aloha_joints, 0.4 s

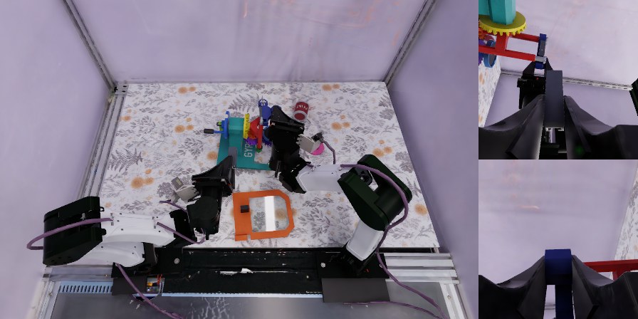R joints 41 99 45 50 55 93, 416 -90 227, 97 -22 -2, -1 2 -100, 24. L joints -78 71 22 45 -70 -105, 231 60 238, 100 -6 0, 1 20 98, 18. Camera -194 15 965, 51 2 -86, 1 -100 -1
[-1.369, 1.246, 0.376, 0.777, -1.224, -1.829, 0.21, 0.716, 1.722, 0.780, 0.872, 0.963, 1.617, 0.29]

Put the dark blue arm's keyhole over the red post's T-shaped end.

[-1.369, 1.246, 0.376, 0.777, -1.224, -1.829, 0.00, 0.750, 1.771, 0.798, 0.946, 1.061, 1.589, 0.00]
